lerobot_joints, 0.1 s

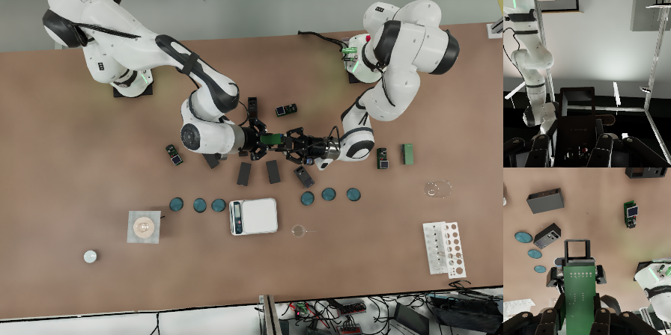R joints 102 5 -55 -115 50 136 111, 367 40 355, -8 63 -77, -99 0 11, 35. L joints -30 25 7 -138 -112 77 -19, 369 80 268, -9 -95 30, 100 -9 0, 41. Camera 584 -39 1525, -11 1 -99, 7 100 0
{"right_j1.pos": 102.1, "right_j2.pos": 5.0, "right_j3.pos": -54.8, "right_j4.pos": -115.1, "right_j5.pos": 49.6, "right_j6.pos": 135.8, "right_j7.pos": 111.0, "right_grip.pos": 40, "left_j1.pos": -30.3, "left_j2.pos": 25.3, "left_j3.pos": 6.8, "left_j4.pos": -138.0, "left_j5.pos": -112.1, "left_j6.pos": 77.0, "left_j7.pos": -19.0, "left_grip.pos": 47}

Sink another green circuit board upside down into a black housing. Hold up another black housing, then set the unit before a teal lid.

{"right_j1.pos": 100.4, "right_j2.pos": 6.2, "right_j3.pos": -54.9, "right_j4.pos": -115.7, "right_j5.pos": 52.7, "right_j6.pos": 133.0, "right_j7.pos": 107.1, "right_grip.pos": 0, "left_j1.pos": -30.3, "left_j2.pos": 25.3, "left_j3.pos": 6.8, "left_j4.pos": -138.0, "left_j5.pos": -112.1, "left_j6.pos": 77.0, "left_j7.pos": -19.0, "left_grip.pos": 1}
